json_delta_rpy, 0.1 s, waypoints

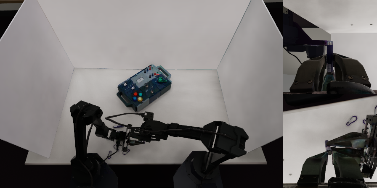R 143 3 149, 2 12 -99, 19 97 13, 7. L 144 12 107, -17 -95 -26, 98 -17 -2, 12. Camera -127 5 1078, 51 0 -86, -3 -100 -2

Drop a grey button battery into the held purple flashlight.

{"right": {"position": {"x": 0.3, "y": -1.1, "z": -0.8}, "rotation": {"roll": 0.0, "pitch": -0.2, "yaw": -0.1}, "grip": 0.33}, "left": {"position": {"x": 0.4, "y": -0.1, "z": 0.4}, "rotation": {"roll": 0.0, "pitch": -0.3, "yaw": 0.0}, "grip": 0.00}}
